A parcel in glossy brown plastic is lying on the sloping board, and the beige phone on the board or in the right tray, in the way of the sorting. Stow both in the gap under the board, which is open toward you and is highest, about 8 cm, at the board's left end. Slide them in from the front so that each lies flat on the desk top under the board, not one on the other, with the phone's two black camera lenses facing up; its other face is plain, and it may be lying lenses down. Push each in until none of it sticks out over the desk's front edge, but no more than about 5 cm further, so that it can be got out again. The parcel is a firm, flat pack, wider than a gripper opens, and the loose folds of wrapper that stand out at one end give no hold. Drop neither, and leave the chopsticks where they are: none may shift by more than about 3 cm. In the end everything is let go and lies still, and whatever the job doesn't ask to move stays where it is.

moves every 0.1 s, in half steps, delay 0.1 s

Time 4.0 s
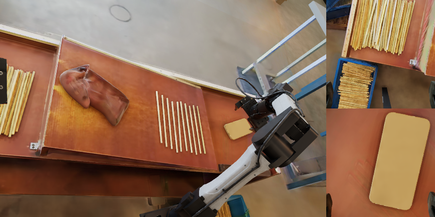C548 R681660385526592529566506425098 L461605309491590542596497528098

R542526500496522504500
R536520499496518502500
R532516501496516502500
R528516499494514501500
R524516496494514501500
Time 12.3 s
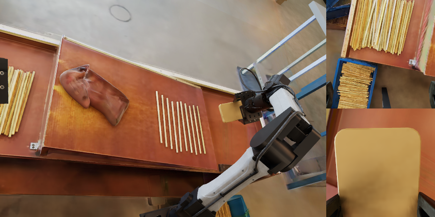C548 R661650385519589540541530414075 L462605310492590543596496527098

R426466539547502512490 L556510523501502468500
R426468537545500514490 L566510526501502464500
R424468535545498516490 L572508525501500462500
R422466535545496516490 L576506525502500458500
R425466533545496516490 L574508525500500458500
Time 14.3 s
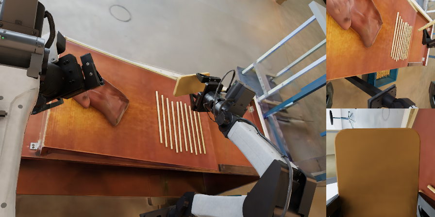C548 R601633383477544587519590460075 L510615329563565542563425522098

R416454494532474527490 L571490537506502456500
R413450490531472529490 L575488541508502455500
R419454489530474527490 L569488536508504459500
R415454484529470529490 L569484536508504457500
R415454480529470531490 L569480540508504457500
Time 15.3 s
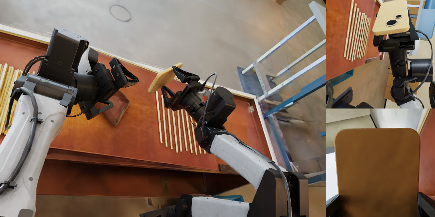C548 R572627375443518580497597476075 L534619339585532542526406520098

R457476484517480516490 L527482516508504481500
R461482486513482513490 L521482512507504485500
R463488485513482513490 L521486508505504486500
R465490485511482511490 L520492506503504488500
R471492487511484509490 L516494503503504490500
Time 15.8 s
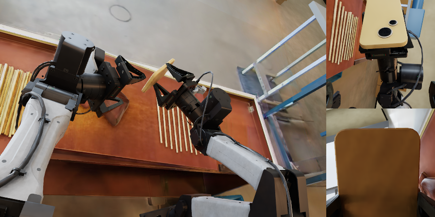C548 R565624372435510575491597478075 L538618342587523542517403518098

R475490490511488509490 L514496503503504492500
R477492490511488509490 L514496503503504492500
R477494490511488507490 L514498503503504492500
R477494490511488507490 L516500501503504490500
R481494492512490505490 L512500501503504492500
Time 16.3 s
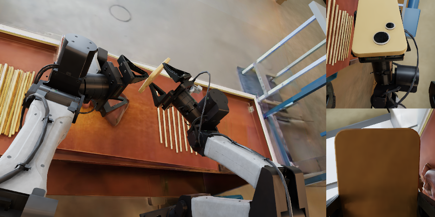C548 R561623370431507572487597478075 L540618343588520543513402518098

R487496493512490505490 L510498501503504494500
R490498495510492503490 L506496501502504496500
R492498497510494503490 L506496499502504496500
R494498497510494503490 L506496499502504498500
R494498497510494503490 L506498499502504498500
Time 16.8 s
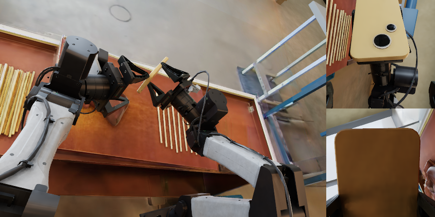C548 R560623370430506571486597478075 L541618344589518543511402518098

R494498497510494501490 L506498499
R494500497510494501490 L506498499
R494500497510496501490 L506498499
R494500497510496501490 L506498499
R494500497510496501490 L504498498
R496500498510496501490 L504498498
R496500498510496501490 L502496498
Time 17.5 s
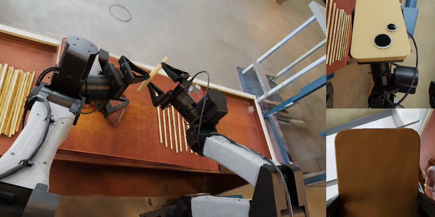C548 R560623370429506571486597478075 L541618343589518542511402518098

R496498498510496501490 L502496498
R496492500512496501490
R496490500512496501490
R496492498510496501490
R496492498510496501490
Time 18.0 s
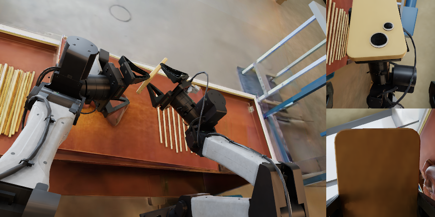C548 R560624370429506570486597478075 L542618343589517542511402517098

R496492498510496501490
R496490498510496501490
R496492498510496501490
R496492498510496501490
R496494498508496501490 L507506507498504500500
R498496500504498500490 L515508511496506500500
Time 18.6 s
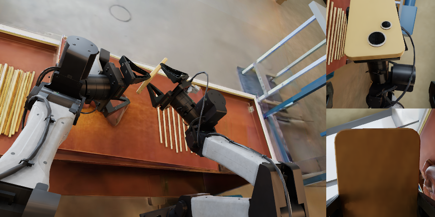C548 R560624370429506570486597478075 L542618343590517541511402517098

R500498500502500500490 L526512520494510497500
R500500500 L532504527496512498500
R500496500 L531496533496512498500
R500490500 L525492532498510498500
R498490500 L516490522498508498500
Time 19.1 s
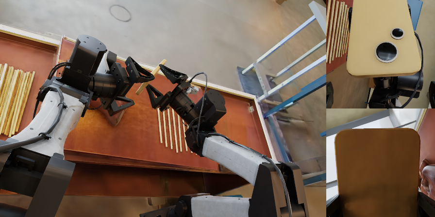C548 R560625369429508570487596476075 L548622349592518534511403521098

R498488500506498501490 L511496515496506498500
R498488500506498501490 L509498513494506499500
R498488500506498501490 L510500517494506499500
R498482500508498501490 L510498517494506499500
R498480502510500503490 L507498511
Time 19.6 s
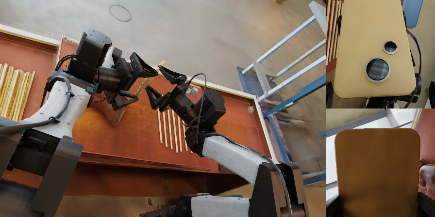C548 R560627369429510570487595473075 L550622352594517530511403522098

R498478502512500503490 L507500509
R498476502512500503490 L507498511496504500500
R500476502512498501490 L507498511
R500476502512498501490 L505496509
R500476502512498501490 L502496502
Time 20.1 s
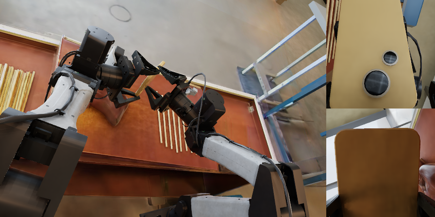C548 R560627369429511570487595472075 L551623354594517528511403523098

R500476502514500501490 L502494502498502500482
R500474504514500501490 L502494502498502500482
R500474504514500501490 L502494502498502500490
R500478502512498501490 L502488502
R500478502512498501490 L502490502
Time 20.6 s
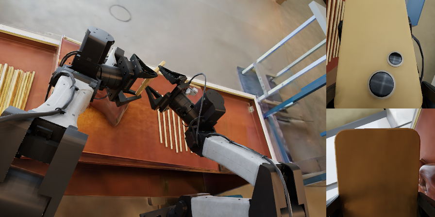C548 R560626369430510570487595473075 L551624354594518527511404524081

R500478502512498501490 L502488502
R500478502512500501490 L500490502500500500482
R500478502512500501490 L502490502500500500482
R500480502512498501490 L502486502502502500488
R500480502512498501490 L502486504502502500488
R500480502512498501490 L500486504502500500488
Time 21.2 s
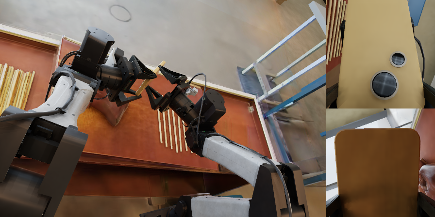C548 R560626369430510570487595473075 L551624353594518527511404525076

R500480502512498501490 L502486502
R500480502512498501490 L502486502
R500480502512498501490 L502486502
R500480502512498501490 L500486502
R500480502512498501490 L500486504
R498480502512498501490 L502486502
R498480502512498501490 L502488502
R496482502512498501490 L500488502
R496484502510498501490 L500490502
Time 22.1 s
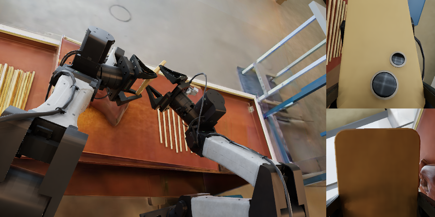C548 R560626369430509571486596474075 L551624354594518527511404524076

R498484502510498501490 L500490502
R498486502510498501490 L500490502
R498486502510498501490 L500490502
R498486500510498501490 L500490502
R498486500508498501490 L500492502
R498488500508498501490 L500492502
R498488500508498501490 L500492502
R498488500508498501490 L500492502
R496488500508498501490 L500492502
R496488500508498501490 L500494502
R498490500506498501490 L500494500
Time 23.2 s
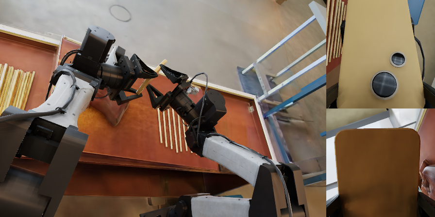C548 R560625370430508571486596475075 L551623354595518527512403523076

R498492500506498501490 L500496500
R496492500506498501490
R496492500506498499490
R498492500506498501490
R498492500506498501490
R498492500506498501490
R496492500506498499490
R496492500506498499490
R498494500506498501490
R498492500506498501514
R498492500506498499500
R496494500506498499500
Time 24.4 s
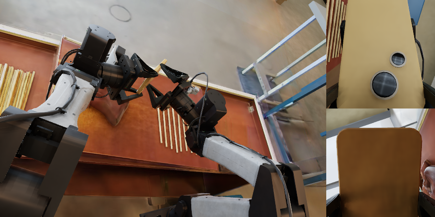C548 R560623370430506571486596478088 L551623354594518528510404527076

R498504500500498498490 L500500496506504501490
R498504500500498500489 L500502496510504501490
R498504500500498500493 L500504496508504503490
L499508494506504503490
L499508494506504503490
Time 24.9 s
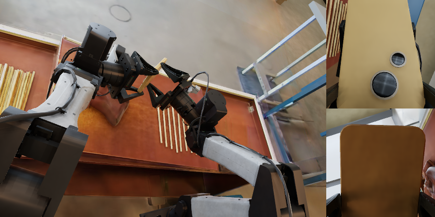C548 R560623370430506571486597478078 L551622355594518528510404527076

L499508494506504503490
R498504500500498500514 L499508494506504503490
R498504500498498500514 L499508494506504503490
R500506500498500500508 L498506496506502503490
R500510500 L500502496506502501490
R500510500
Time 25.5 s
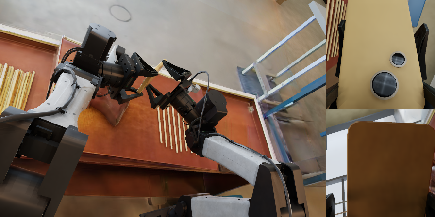C548 R560622369429504570486597480092 L551622354594518527511404526076

R500512500
R511510491
R522510482
R535510469 L486500495
R545510464494500497500 L474498494
R542516480489498487500 L468504479509496511490
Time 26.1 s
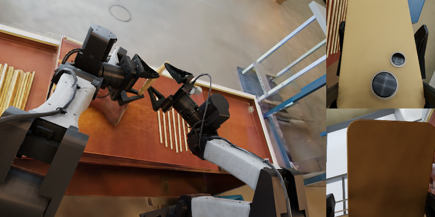C548 R563622366427503569486597481092 L552622352596517522511404525076

R536526497484496474500 L459512468514492521490
R530540523480494460500 L460528450519490534490
R521560534468490451500 L476524436530496541490
R511582535461488446500 L489520425538498546490
R506602527453488443500 L493520423542500548490
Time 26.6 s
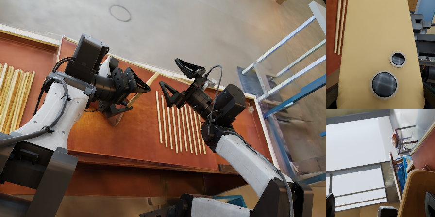C548 R568616371427511568502599486092 L547628343592530527525406521076

R493610511451488441500 L497526423542502550490
R486608503451490439500 L492530429540500550490
R472602493454490437500 L490532435540498550490
R467600487454490437500 L488532437540498550490
R467600483454492436500 L487528441540498550490
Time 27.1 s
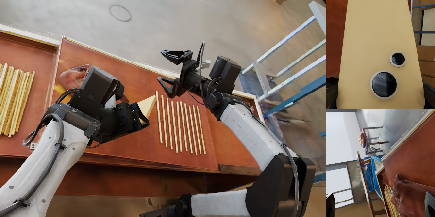C548 R560623380431544558537590476092 L548635322580552531554416501076

R472598479456494434500 L487526445542496550490
R476596478456496432500 L485526446542494550490
R482592476456496430500 L483528448542492550490
R486590477458496428500 L480526452542490550490
R490588473458496428500 L478524456542488550490
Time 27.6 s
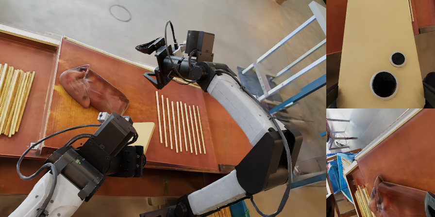C548 R548629383443567548562573472092 L548641305566565537574435483076

R493588469457496426500 L478524458542486550490
R497586466457496424500 L475522462542484548490
R501582464459496424500 L471522463542480546490
R508582459459494422500 L469520467544476544490
R520574454460496428500 L469516467544474544490
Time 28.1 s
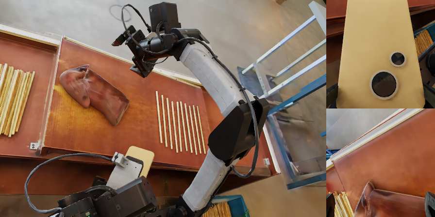C548 R534636388464585538583548472092 L550649287549575545587464466076

R532568453462498434500 L469516469546472542490
R547560446465500445500 L468528481545472538490
R553550447468502451500 L470530493543472530490
R555544447472502459500 L476536516539472512490
R551538450475502466500 L479548530534474501490
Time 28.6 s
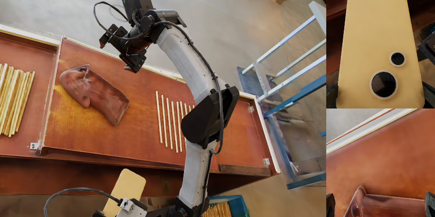C548 R529641388482593531592527472092 L548661273526577558592497462076

R549538452475502470500 L483544537529478495490
R544536456476502472500 L497546536527484492490
R542536458478502474500 L511546535525488488490
R542536458478502474500 L513536533523488488490
R542538458478502474500 L525516557523490488490
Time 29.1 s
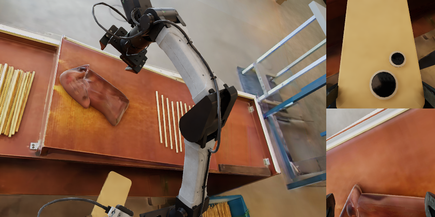C548 R530641387484594529592525471092 L545676274521576562594502466076

R542538458478502474500 L543494580523490488490
R542538458478502474500 L539482578523490490490
R542538458478502474500 L541484580520494496490
R542538458478502474500 L551480581518498496490
R538536459478500476500 L547480575517496493490
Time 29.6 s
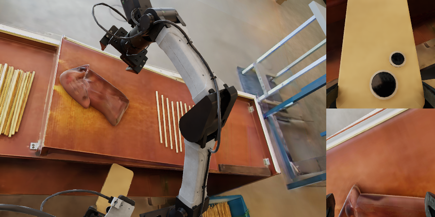C548 R531641387485595529593523471092 L550679283522573565595500469076

R532532463480500480500 L551480579516496495490
R527522466483500484500 L553482581514498495490
R523510472487500489500 L545484574514496497490
R520506474489500491500 L545484576514496495490
R518506474489500491500 L544484572514498497490
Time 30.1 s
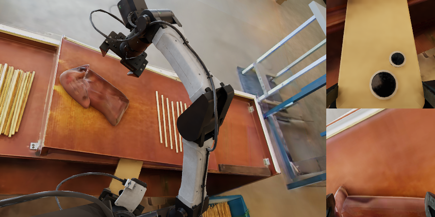C548 R533645386491596526594517470092 L557679295522572566595499469076

R518506474489500491500 L541486574514496497490
R518506474489500491500 L538484570514494495490
R519506472489500491500 L531486561512494495490
R519506472487500491500 L525486555512494495490
R516506475489500493500 L522486550510492497490
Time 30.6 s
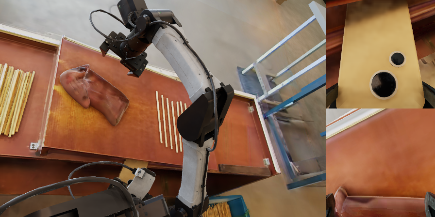C548 R533645385492596525594516470092 L564680304524571567594499467076

R516504477491500493500 L518486544510492497490
R514504481491500493500 L516488542510492497490
R514504481492500495500 L510494539510492499490
R514504481492500495500 L509498537508492499490
R512504483492500495500 L507502535508492499490
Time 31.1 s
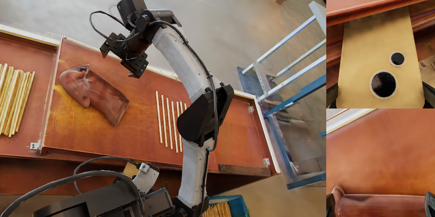C548 R534646385493597524594515469092 L567680308524570567594499466076

R512502483492500495500 L503500528506492499490
R512500483492500495500 L500500524506492499490
R512500483492500495500 L498498522506492501490
R512500483492500495500 L496500520506492501490
R511500485492500495500 L496500520506490501490
R511500485492500495500 L496500520506490501490
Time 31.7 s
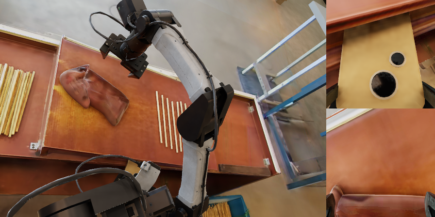C548 R534646384493597523594514469092 L568681309525570567594499466076

R509498487494500495500 L496498520506490501490
R507498491 L496498520506490501490
R507500491 L496500520506492501490
R507498491 L496498520506492501490
R507500491 L496498520506490501490
R507500493 L496498520506490501490
R507500493 L496498520506490501490
R507500491 L496498520506490501490
R507500491 L496498520506492501490
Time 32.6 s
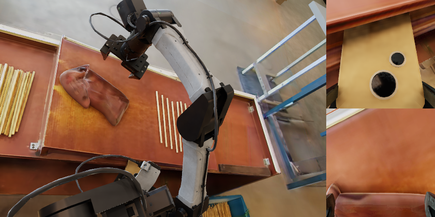C548 R534646384493597522594513469092 L568681309525570567594499466076

R507500493 L494498520506492501490
R507500491 L493498515504492500490
R507500491 L493498513504494500490
R507500493 L493498511504494500490
R507500491 L493498511504494500490
R507500491 L493498511504494500490
R507500491 L493498511504494500490
R507500491 L493498511504494500490
R507500491 L493498511504494500490
R507500493 L493498509504494500490
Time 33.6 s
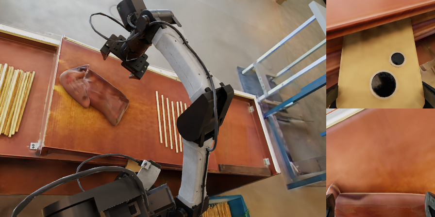C548 R534646383494597522594513469092 L568681310524569568595499468076

R505500494 L495496508
R503498494 L498496504
R502498496 L498496504
R502498496 L498496504
L500496504
L498496504
L498496504
L498496504
L498496504
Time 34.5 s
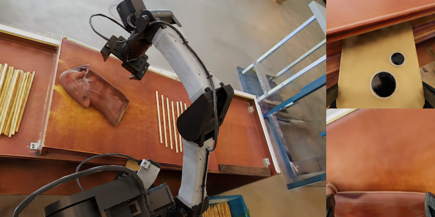C548 R535646383495598521594512469092 L567681311523569569595500469076

L500496504
L500496504
L500496502
L500496502
L500496502
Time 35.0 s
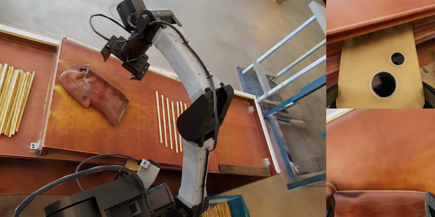C548 R535646382495598521594512469092 L567681311523569569595500469076

L500496502
L500496502502500500514
L500496502
L500498500502500500496
L500502496498502500488
L499506494496502502494
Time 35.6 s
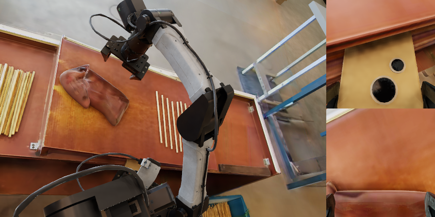C548 R535646382495598521594512469092 L567680312522567571596499471076

L499506492
L499506492
L499506492
L499506492496502502514
L499506492496502502514
L497508492496502502508
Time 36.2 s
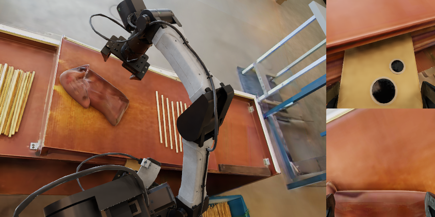C548 R535646382495598521594512469092 L568680312522567571596499471085

L497508492
L497508492
L497508492496504504500
L494500481496504504500
L491492471496504504500
L484478452496504504500
L478462436498504504500
L476470434501518512490
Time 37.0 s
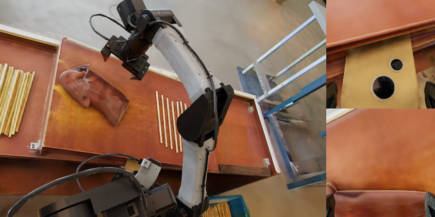C548 R535646382495598521594512469092 L568676309523566572596498471089

L471486443506530521490
L466506455509538529485
L472512459513546533490
L487502465515550530485
L499494466516554526490
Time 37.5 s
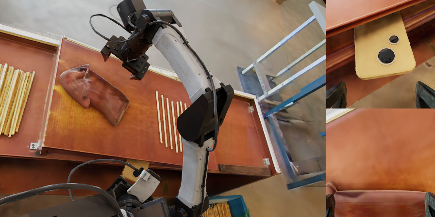C548 R535646382495598521594512469092 L562674302527565571589512455066

L507494467516556526485
L511498467514558525490
L515504467518558526484
L519506470522556524488
L522508476526556524483
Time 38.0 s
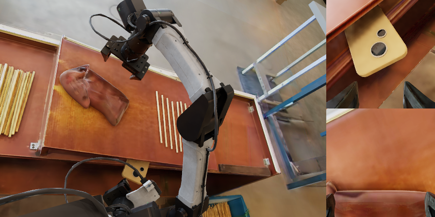C548 R535646382495598521594512469092 L562673300535562570573529438044

L528508478528554523489
L530516483528554525483
L530518483530552525488
L532514485530552525484
L534512485530554523490
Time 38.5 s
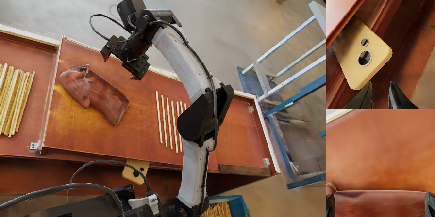C548 R535646382495598521594512469092 L566675299544556570549551429017

L535508495532550521491
L532508507534546521500
L528504525538536524495
L531494537540528524500
L534486545542520526500
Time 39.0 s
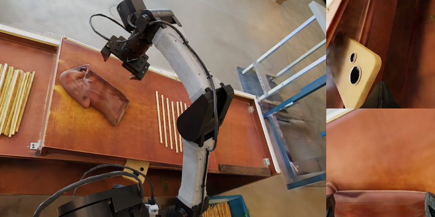C548 R535646382495598521594512469092 L569679302550550571524571433000

L532484543542516526500
L521488532532510521500
L512492525528508521500
L508492523524506518500
L508494523523504516500
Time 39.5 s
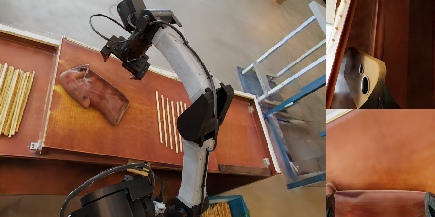C548 R535646382495598521594512469092 L574678310547541578510585449000

L506496519519504514500
L507496515515504513500
L505498512513504513500
L505498512513504513500
L505502512513504513500
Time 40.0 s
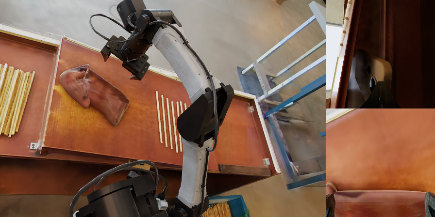C548 R535646382495598521594512469092 L576676315543536583503591459000

L501504506509504509500
L502506500503504506500
L503504494502506504500
L503506492500506502500
L505506492500506502500
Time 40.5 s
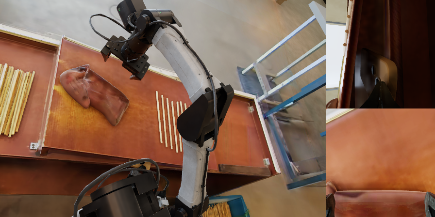C548 R535646382495598521594512469092 L576676316541534585500593463000

L505506492500506502500
L505506492498508502500
L505508490498508502500
L505508490498508502500
L505508490498508502500
L505508490498508502500
L505508490498508502500
L505508490498508502500
